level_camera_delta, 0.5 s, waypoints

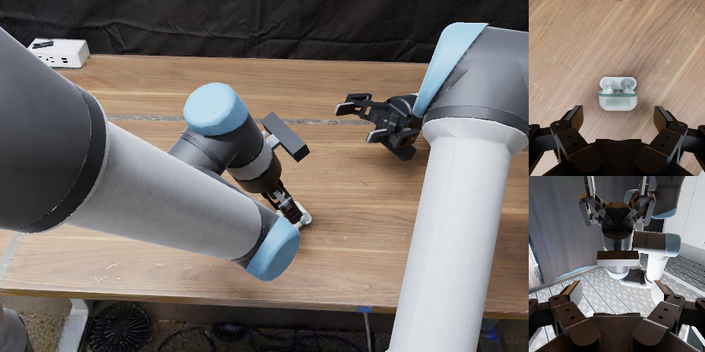R 159 535 637, -80 -29 -52, 54 0 -84, 78. L 29 649 553, 33 92 22, 54 1 -84, 81. Camera 723, 0 72 69, 100 0 0

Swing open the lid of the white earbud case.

R500501501500500501501 L494480496499500500501
